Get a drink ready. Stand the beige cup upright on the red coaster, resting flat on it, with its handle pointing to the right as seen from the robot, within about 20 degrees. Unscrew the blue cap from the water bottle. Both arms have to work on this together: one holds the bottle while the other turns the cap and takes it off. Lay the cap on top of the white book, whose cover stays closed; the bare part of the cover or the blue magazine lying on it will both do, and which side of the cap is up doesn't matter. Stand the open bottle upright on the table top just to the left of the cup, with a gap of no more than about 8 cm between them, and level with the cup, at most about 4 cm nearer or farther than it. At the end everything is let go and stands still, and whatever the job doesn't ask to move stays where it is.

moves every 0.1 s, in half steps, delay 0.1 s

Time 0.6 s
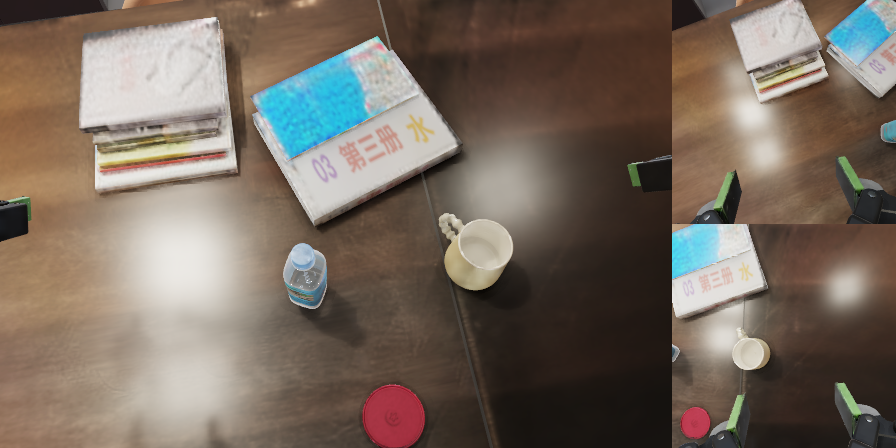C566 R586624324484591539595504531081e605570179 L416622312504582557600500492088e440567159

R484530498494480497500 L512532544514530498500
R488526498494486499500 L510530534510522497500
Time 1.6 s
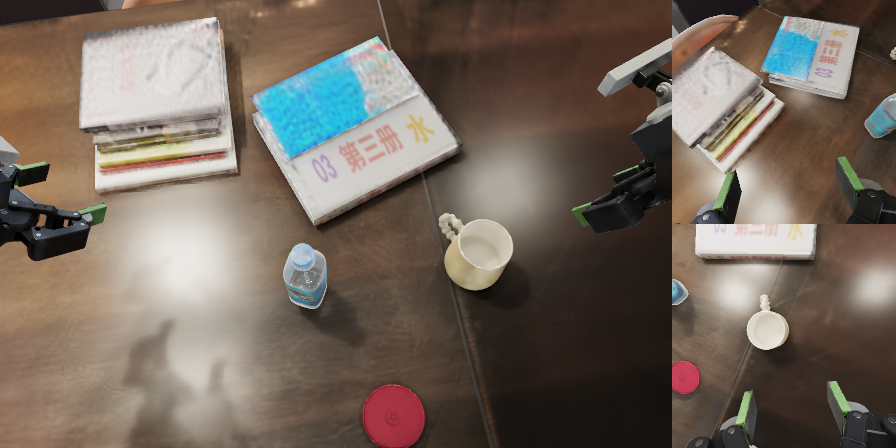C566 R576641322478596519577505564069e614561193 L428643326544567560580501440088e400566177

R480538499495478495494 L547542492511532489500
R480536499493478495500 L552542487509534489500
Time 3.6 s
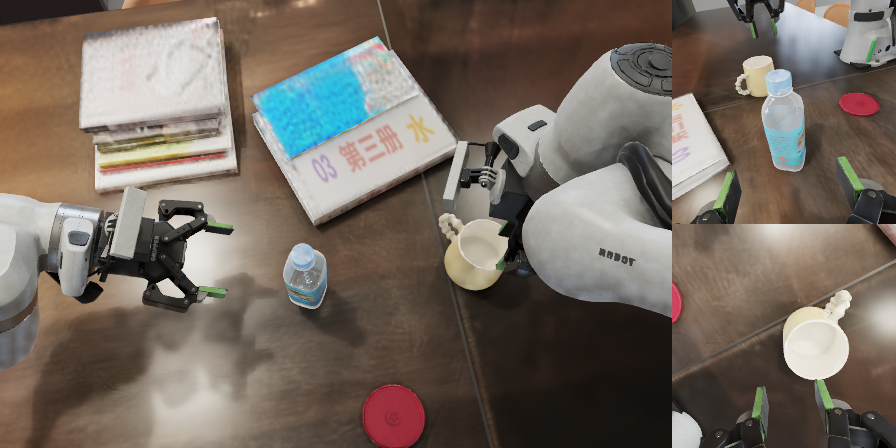C566 R558673318494600493520508598048e605546230 L469678316595532497496500400088e362604221

R496510503500494498493 L513516508499512496500
R494510499500492498493 L504510501501510496500
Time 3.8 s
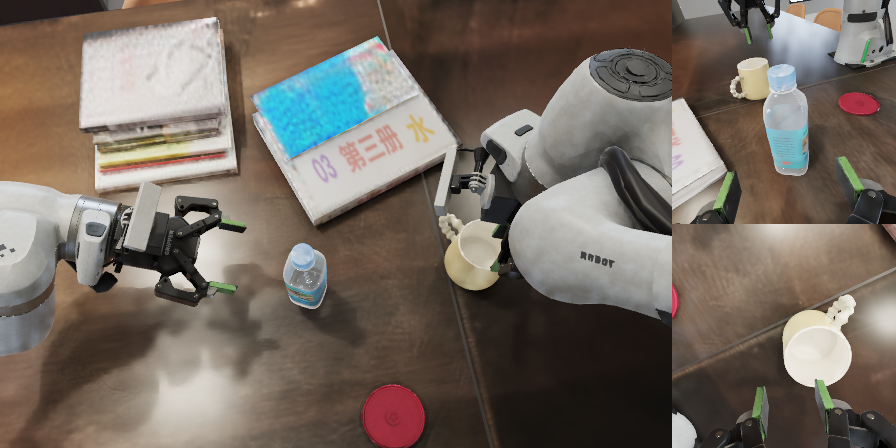C566 R558675319496600493517508598047e604546232 L471681318595531492491500400088e361608227

R492514501498492498495 L506516501501510494500
R494512501500494498500 L511516506501508496500
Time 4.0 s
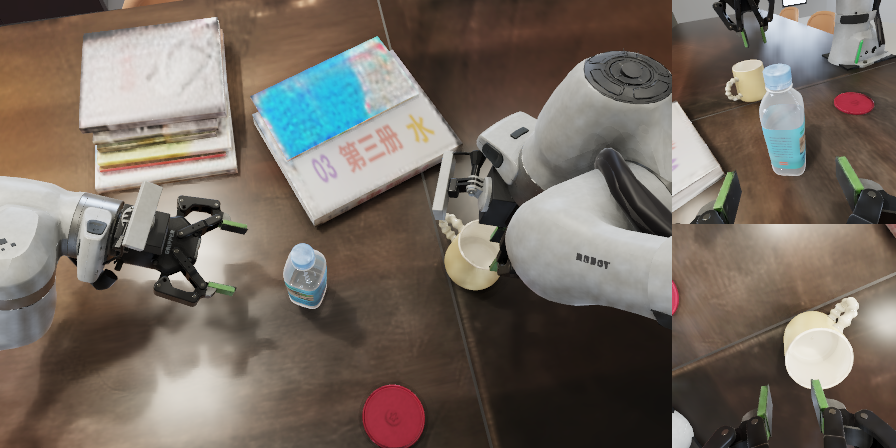C566 R557676318497600493514508599041e603546233 L471682317595529488488500401088e361609229

R496510503500496498500 L509514505498510498500
R494510499500494498500 L508510503498510498500
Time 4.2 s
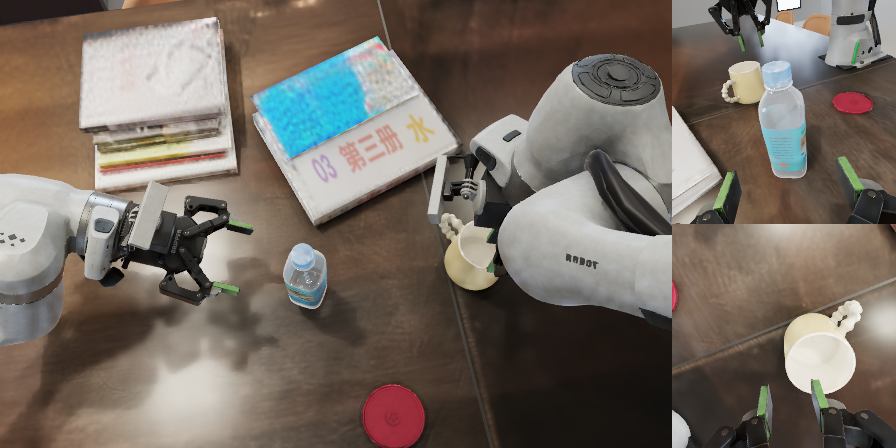C566 R557677318498600492512508599041e602546235 L473683318595528485485500401088e361611232

R494512499498494498500 L508512503501508496500
R496508503 L506510503501504496500
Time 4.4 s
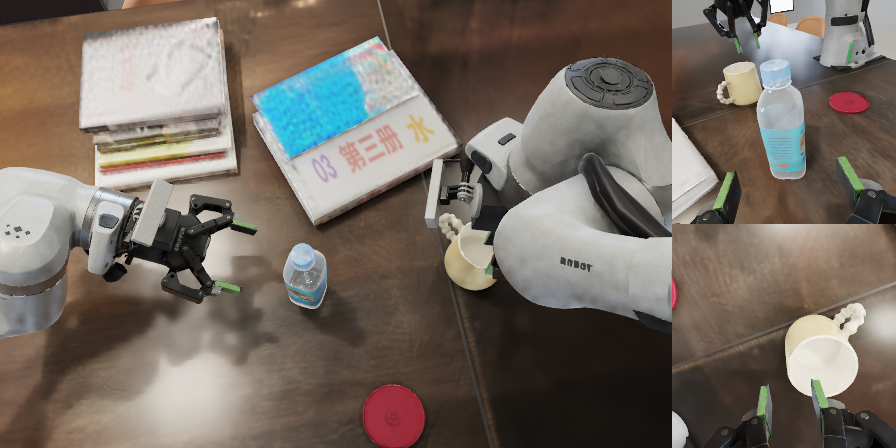C566 R556678318499600492510508599041e601545235 L474684318595527482481500402088e362612235

R497502504 L502506500
hold
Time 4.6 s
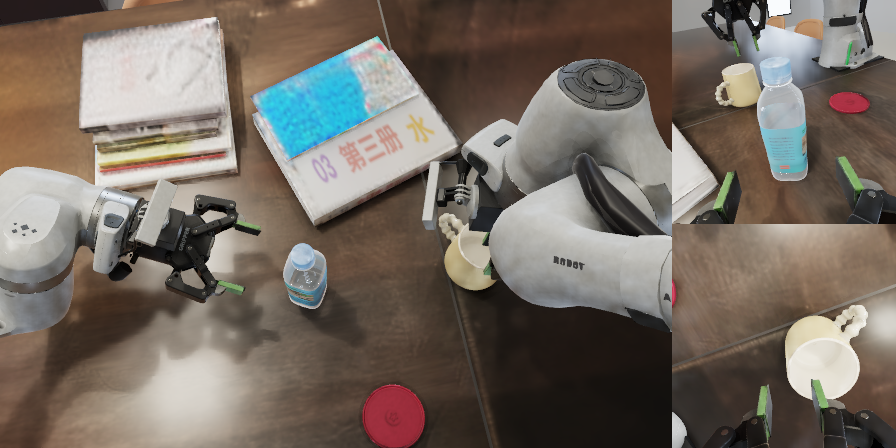C566 R556679318499600492509508599041e600545236 L474685318595525481480500402088e362614236

hold
hold
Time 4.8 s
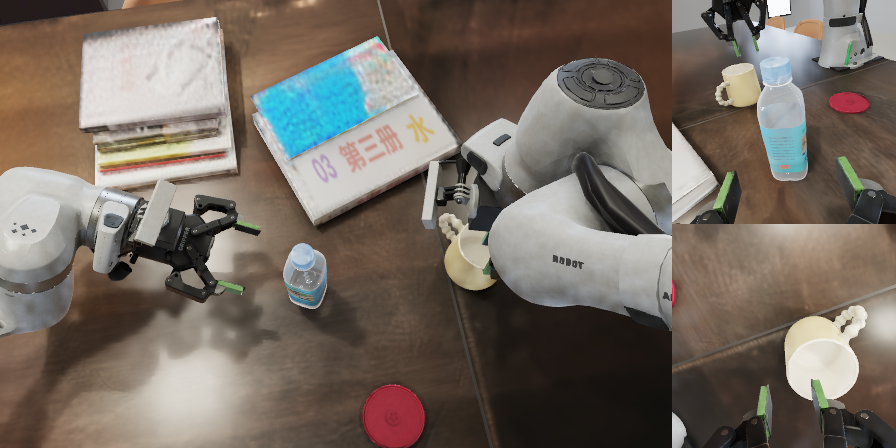C566 R556679318499600492509508599041e600545237 L474685318595525481480500402088e362614236

R500518498 L525510493
R500538498 L552518489
R500552498 L575526486
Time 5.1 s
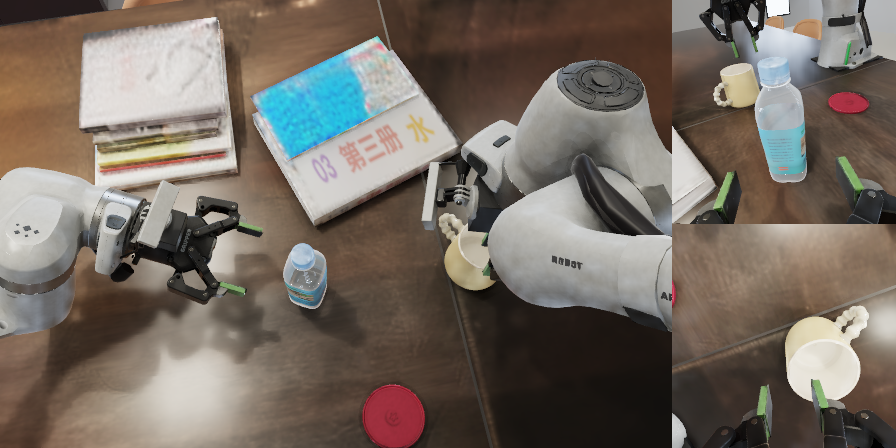C566 R556681318499600492509509599041e599545238 L477686317595526480480500402088e362615237

R500550500 L574526490
R500526500 L539516493
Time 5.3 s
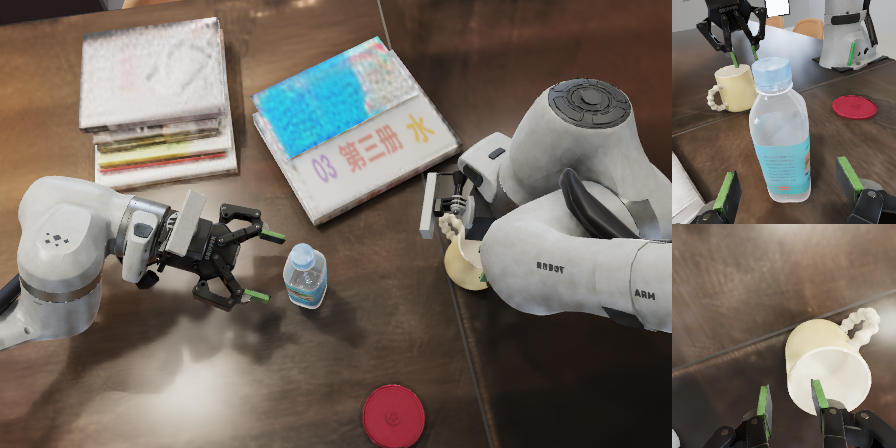C566 R556686318499600492509508599041e596545241 L485688316595525480480500402088e363617240

R500524498 L533512494
R498524498 L531512492
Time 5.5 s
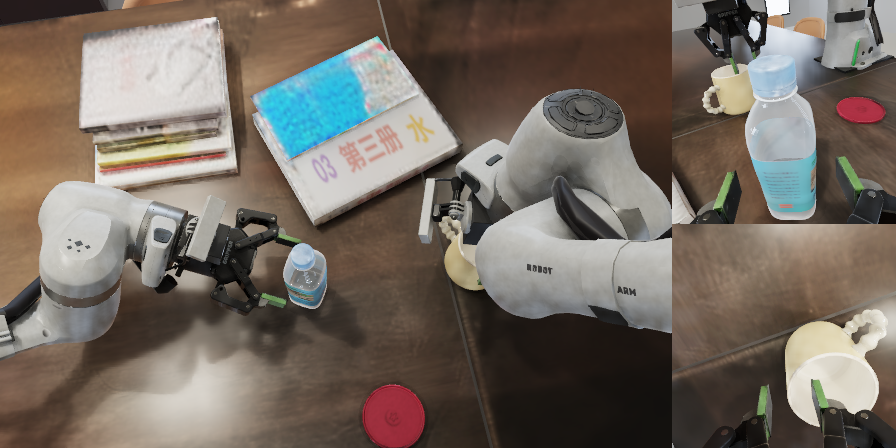C566 R556689318499600492509508599041e594545244 L489690315595526480480500402088e364619243

R500532498 L544514490
R500520502 L529512496
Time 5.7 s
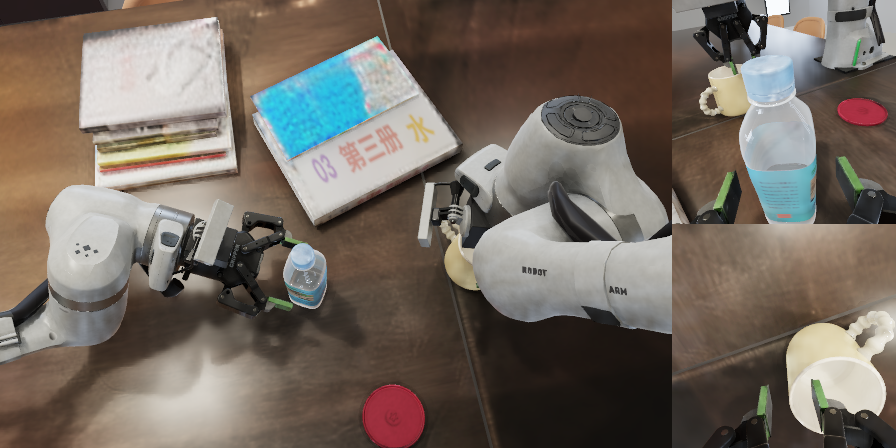C566 R556692317499600492509508599041e593545245 L493691314595525480480500402088e364620244

R500508502502500500460 L510506501500500502460
R500504500502500500460 L502502500500500500460
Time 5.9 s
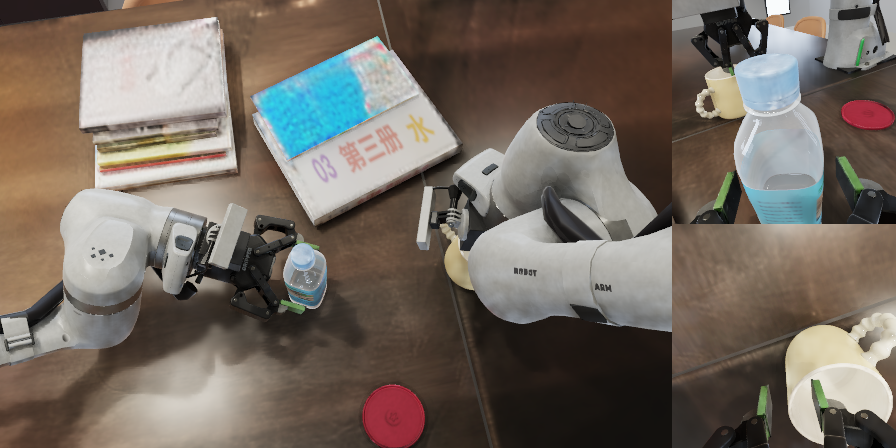C566 R556694317499600492509508599040e591545247 L495692313595526480480500402086e365621246

R500504498500500500461 L502502498500500500460
R500502498500500498471 L502500500500500500460
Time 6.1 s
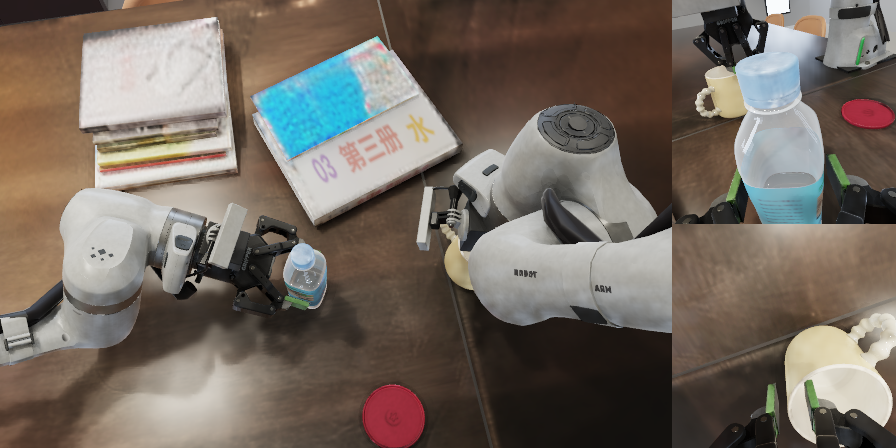C566 R556694317499600492509508599023e591545247 L495692313595526480480500402069e365621246

R500500502500500498481 L500502500500500500460
R500500502500500500492 L500502500500500500460
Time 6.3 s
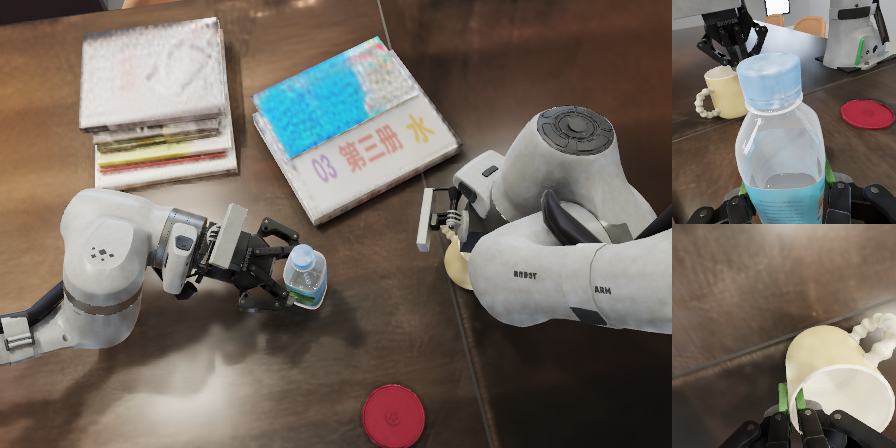C566 R556694317499600492509508599007e591545247 L496692313595526480480500402057e365621246

R500476500500500500493 L500476500500500500460
R500450500500500500493 L500452500500500500460
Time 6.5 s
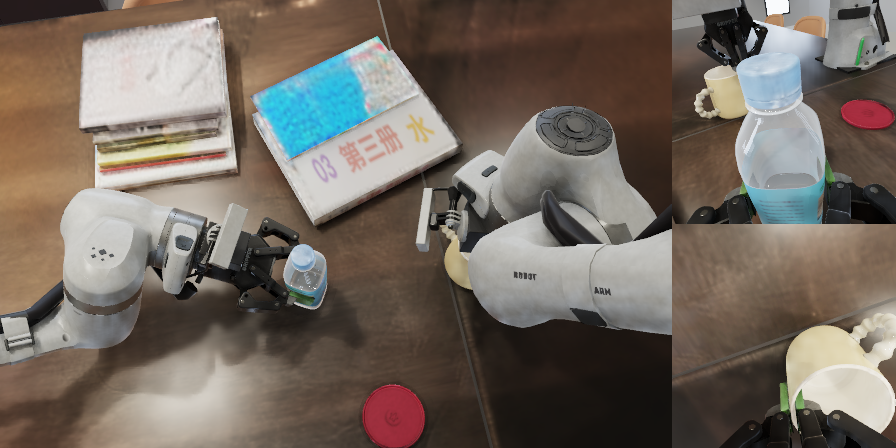C566 R556694317499600492509508599006e592545247 L496692313595526480480500402057e365621246

R500454500500500500493 L500456500
R502480500 L496484497
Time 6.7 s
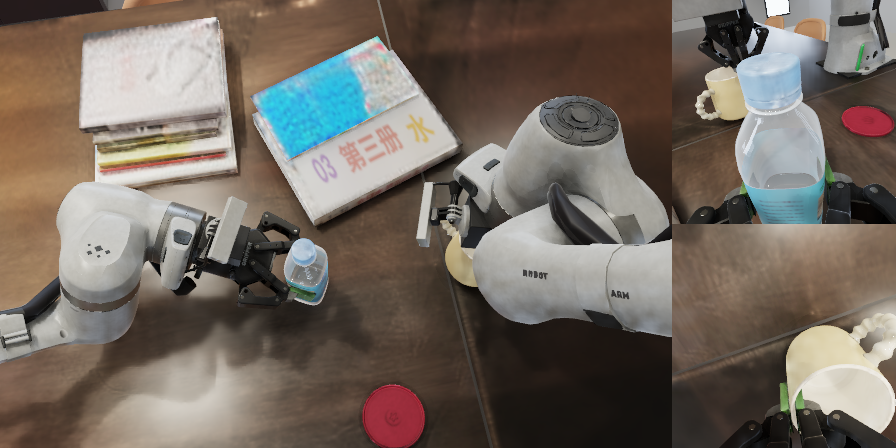C566 R556689317499600492509508599006e594545244 L496687314595526480479500402057e364619245

R502508502
R499504504
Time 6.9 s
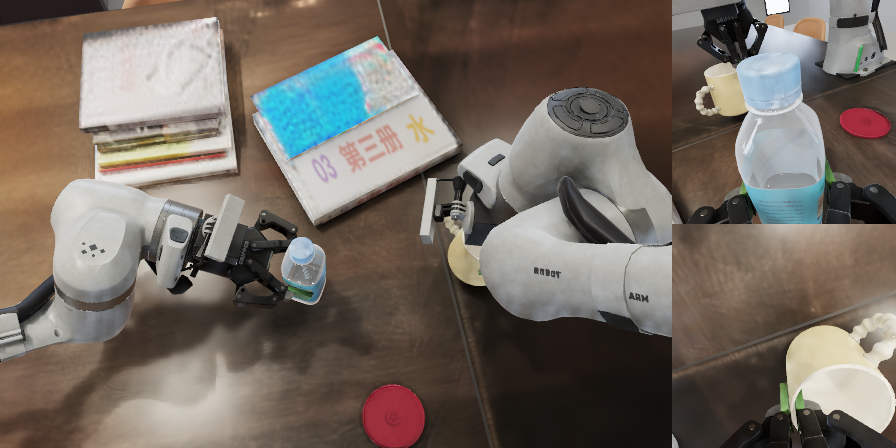C566 R556688317499600492509508599006e596545242 L495686313594526480480500402057e364618244

R497494504 L502496500
R498494500
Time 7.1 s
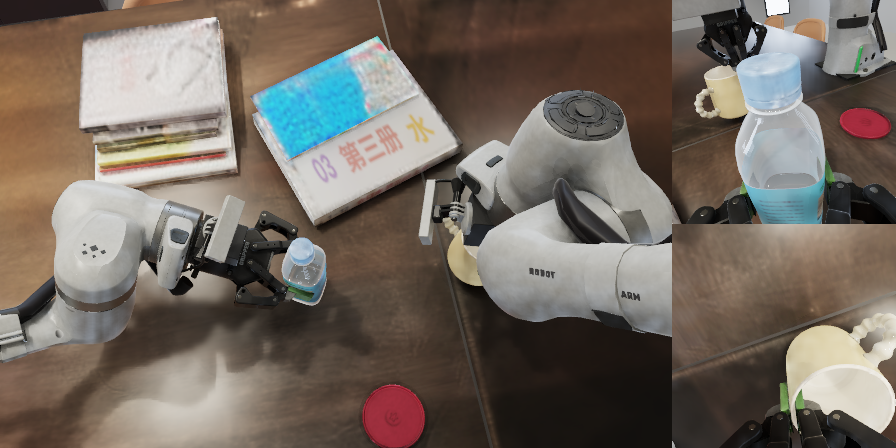C566 R556688317499600492509508599006e595545243 L495686313595526480480500402057e364619244

hold
hold
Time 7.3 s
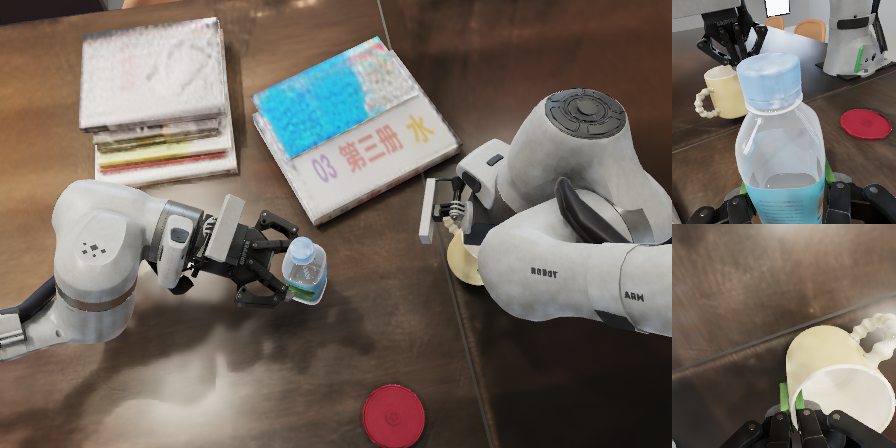C566 R556688317499600492509508599006e595545242 L496686313595526480480500402057e364619244

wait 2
R487498488500516500493 L500498486
R473496474500532500493 L502498472500502500490
